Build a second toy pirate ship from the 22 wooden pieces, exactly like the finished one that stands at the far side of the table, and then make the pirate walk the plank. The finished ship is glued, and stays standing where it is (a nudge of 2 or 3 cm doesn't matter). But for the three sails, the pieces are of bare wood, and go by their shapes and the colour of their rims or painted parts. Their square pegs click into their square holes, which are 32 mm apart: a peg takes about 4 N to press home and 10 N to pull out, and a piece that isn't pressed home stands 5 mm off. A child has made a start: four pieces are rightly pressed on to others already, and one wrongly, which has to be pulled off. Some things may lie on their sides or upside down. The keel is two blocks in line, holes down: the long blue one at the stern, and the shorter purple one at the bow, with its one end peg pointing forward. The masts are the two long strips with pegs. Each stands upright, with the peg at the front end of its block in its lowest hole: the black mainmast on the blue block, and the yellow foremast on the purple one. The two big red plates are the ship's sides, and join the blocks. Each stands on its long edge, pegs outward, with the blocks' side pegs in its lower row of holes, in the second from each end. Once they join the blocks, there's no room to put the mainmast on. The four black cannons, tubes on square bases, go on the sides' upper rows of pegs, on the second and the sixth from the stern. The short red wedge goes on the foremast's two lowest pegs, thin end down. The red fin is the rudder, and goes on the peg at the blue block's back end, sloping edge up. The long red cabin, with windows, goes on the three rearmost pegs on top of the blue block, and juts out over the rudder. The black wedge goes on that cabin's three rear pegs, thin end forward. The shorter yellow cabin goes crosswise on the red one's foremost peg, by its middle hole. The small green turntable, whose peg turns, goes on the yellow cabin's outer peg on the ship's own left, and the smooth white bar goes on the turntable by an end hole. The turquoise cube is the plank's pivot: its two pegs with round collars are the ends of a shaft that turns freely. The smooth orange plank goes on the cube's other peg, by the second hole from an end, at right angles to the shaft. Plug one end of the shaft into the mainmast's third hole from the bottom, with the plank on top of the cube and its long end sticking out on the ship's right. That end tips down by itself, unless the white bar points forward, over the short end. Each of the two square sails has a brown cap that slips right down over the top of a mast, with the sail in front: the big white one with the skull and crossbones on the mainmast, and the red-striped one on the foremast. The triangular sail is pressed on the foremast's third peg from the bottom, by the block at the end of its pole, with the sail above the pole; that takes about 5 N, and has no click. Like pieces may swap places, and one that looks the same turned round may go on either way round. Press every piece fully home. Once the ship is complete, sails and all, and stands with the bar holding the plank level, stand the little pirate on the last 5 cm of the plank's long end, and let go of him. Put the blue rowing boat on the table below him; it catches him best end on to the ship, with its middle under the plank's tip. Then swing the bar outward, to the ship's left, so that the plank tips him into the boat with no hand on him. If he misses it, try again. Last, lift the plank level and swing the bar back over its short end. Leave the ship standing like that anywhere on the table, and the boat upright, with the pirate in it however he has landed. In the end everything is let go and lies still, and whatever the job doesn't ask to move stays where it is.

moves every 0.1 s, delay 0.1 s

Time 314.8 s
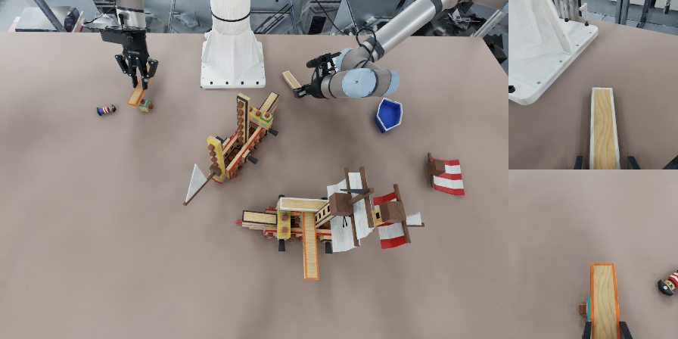C565 R408663400491585448402500519031 L551677420466572561587500549048

R503501500
R503500499
R503500499
R503500499
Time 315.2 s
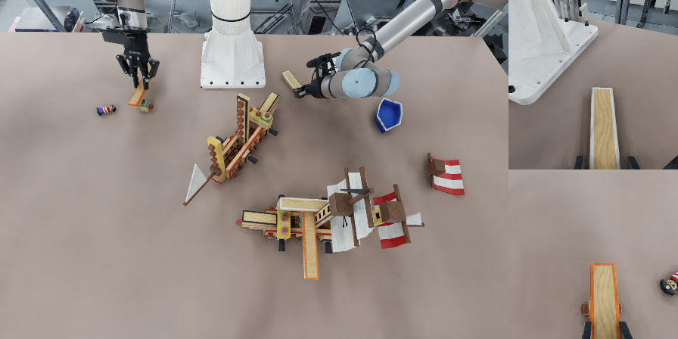C565 R409663400491585448402500519031 L551677420466572561587500549048

R502501499
R501502500
R500503500
R500504500
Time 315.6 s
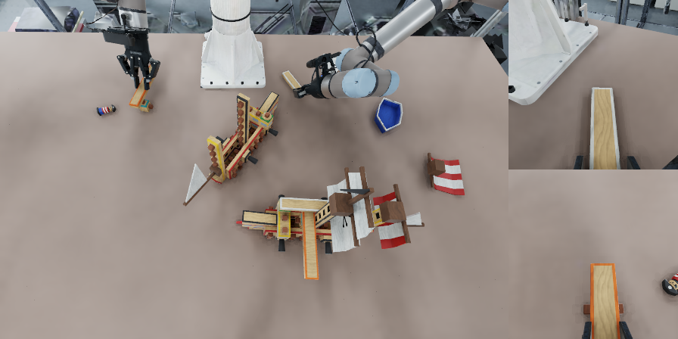C565 R409663400490585448402500519031 L551677420466572561587500549048

R500504500
R500504500
R500504500
R499504500
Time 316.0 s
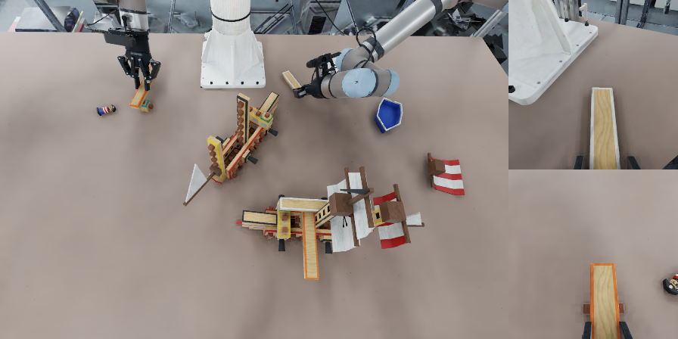C565 R409664400490585448402500519031 L551677420466572561587500549048

R499504500
R499504500
R500504500
R500504500
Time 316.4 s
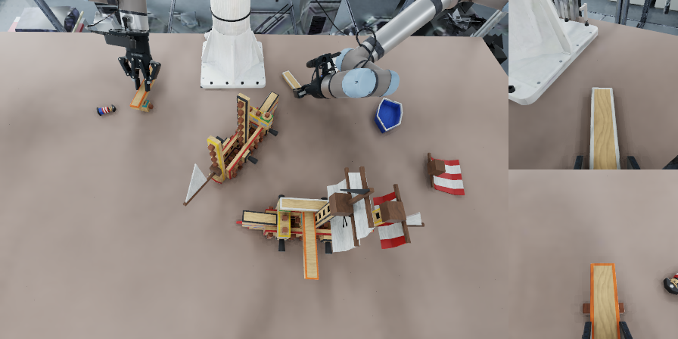C565 R409665400490585448402500519031 L551677420466572561587500549048

R500504500
R500503500
R500503500
R500503500
